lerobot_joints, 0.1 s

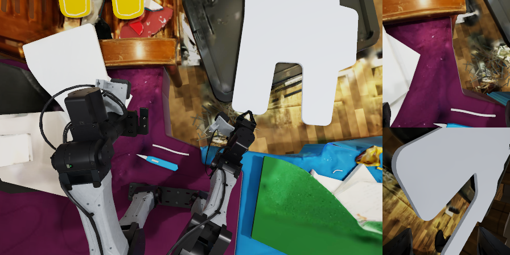R joints -21 78 23 18 0 -91, 324 -218 74, 74 -28 -60, 57 -21 80, 56. L joints 13 78 99 -83 6 11, 283 138 317, 48 1 -88, 1 -100 -1, 98. Camera 215 -71 916, 7 5 -100, 11 -99 -5
{"right_j1.pos": -21.2, "right_j2.pos": 78.0, "right_j3.pos": 23.1, "right_j4.pos": 17.7, "right_j5.pos": -0.5, "right_j6.pos": -90.8, "right_grip.pos": 58, "left_j1.pos": 12.9, "left_j2.pos": 78.0, "left_j3.pos": 99.2, "left_j4.pos": -83.1, "left_j5.pos": 5.5, "left_j6.pos": 10.8, "left_grip.pos": 100}

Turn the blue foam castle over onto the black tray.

{"done": true}
